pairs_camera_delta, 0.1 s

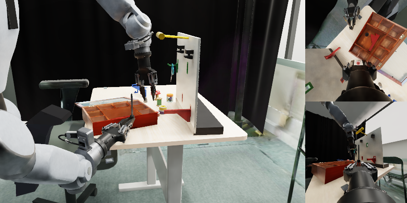R -76 64 947, 51 -44 74, 85 15 -50, 16. L -16 -14 1107, 13 97 19, -85 1 52, 42. Camera 406, 0 -95 -30

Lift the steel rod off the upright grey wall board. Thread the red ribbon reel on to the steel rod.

R: position x=-1 y=-1 z=+0 rotation rx=+0.0 ry=+0.0 rz=-0.1 grip=-16 | L: position x=+5 y=+12 z=+13 rotation rx=+6.8 ry=+12.5 rz=+2.0 grip=+6
